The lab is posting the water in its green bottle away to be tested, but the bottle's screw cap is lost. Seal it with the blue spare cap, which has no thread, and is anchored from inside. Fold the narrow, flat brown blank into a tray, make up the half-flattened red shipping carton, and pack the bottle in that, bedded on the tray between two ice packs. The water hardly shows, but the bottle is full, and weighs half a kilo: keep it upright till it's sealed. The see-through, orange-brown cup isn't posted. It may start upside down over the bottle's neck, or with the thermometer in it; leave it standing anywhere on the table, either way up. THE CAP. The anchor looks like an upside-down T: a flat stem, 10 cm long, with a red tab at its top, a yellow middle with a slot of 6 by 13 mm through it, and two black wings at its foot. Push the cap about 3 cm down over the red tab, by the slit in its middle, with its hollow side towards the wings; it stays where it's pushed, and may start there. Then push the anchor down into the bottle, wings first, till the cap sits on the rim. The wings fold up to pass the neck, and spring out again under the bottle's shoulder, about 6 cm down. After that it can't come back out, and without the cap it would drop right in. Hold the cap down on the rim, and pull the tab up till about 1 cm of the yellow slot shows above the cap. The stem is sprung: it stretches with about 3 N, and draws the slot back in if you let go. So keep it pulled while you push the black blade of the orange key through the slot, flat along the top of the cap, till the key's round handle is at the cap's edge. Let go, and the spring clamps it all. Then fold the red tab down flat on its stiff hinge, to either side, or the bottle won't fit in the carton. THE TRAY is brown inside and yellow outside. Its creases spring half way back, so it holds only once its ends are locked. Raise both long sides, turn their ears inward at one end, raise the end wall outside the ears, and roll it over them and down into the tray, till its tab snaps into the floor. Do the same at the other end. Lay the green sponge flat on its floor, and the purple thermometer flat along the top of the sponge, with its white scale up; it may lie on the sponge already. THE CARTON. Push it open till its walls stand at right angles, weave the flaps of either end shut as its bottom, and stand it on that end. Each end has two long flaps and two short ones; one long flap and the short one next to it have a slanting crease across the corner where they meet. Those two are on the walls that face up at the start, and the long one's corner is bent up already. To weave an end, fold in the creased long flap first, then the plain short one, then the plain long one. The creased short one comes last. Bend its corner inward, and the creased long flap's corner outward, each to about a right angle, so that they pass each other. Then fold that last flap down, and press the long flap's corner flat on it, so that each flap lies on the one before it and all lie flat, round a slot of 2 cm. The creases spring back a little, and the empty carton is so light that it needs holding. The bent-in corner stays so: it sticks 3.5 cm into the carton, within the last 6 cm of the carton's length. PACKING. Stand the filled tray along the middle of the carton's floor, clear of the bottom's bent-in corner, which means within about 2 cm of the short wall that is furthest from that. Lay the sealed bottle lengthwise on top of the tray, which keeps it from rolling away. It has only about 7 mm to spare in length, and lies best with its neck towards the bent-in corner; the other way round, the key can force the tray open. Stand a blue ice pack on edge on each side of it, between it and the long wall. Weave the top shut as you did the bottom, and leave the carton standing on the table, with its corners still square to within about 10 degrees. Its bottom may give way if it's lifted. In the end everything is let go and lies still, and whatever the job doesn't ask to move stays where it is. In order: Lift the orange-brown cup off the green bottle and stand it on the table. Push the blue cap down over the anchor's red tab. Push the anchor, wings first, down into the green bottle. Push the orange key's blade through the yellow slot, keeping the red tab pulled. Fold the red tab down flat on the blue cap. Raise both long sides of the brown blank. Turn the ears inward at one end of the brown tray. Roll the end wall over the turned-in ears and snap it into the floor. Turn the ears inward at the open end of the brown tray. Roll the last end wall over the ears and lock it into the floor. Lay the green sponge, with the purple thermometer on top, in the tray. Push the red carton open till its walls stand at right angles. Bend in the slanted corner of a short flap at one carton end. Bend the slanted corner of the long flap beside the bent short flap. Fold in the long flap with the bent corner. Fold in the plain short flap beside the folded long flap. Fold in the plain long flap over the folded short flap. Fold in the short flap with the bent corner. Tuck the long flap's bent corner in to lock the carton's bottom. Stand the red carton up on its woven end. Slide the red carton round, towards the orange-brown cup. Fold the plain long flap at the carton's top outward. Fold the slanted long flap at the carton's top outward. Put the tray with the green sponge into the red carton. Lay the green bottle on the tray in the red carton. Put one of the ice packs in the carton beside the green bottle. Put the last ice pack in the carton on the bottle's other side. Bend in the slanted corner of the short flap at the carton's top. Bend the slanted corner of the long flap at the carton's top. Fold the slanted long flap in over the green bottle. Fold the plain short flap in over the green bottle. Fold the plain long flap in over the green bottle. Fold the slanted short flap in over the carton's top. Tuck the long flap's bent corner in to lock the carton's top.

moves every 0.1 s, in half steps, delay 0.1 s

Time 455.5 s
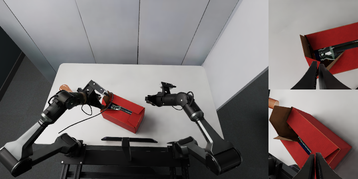C559 R519684343440572534580557518000 L452677345534581547581500442000

R576494504517508471500
R582494504514510467500
R574494504513510471500
R578494504511510469500
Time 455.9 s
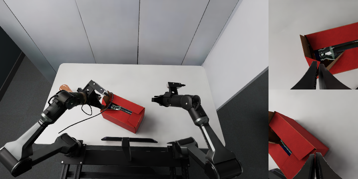C559 R531684344454577543588543518000 L452677345534581547581500442000

R584494504510510467500
R574492502509510472500
R576492502506510468500
R574492502504510468500
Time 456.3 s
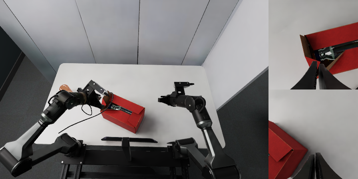C559 R543683345468581549595528515000 L452677345534581547581500442000

R574492504505510470500
R554494501503508480500
R544494500501506482500
R540494498501504482500
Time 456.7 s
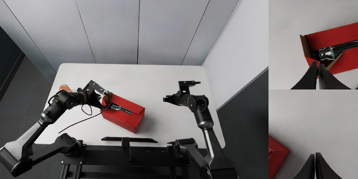C559 R552683346482584552598515510000 L452677345534581547581500442000

R540494500501504482500
R538496500501506486500
R532496500501504488500
R528496499501504488500
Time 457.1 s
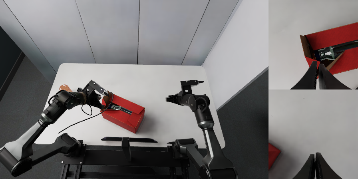C559 R557682346489585552599508508000 L452677345534581547581500442000

R526494499499502488500
R526494499499502488500
R524496499500504490500
R520498499500502492500
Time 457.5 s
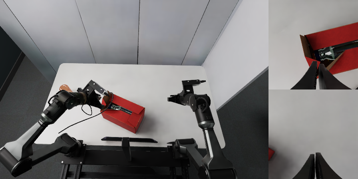C559 R560682347494585553600503507000 L452677345534581547581500442000

R514498499500502494500
R510498498
R508498498
R506500498
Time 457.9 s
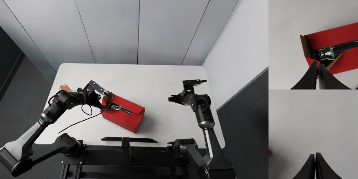C559 R561682347496585553600501506000 L452677345534581547581500442000

R506498498
R506498498
R506498498
R506498498
R506498498
R504498498
R504500500
hold
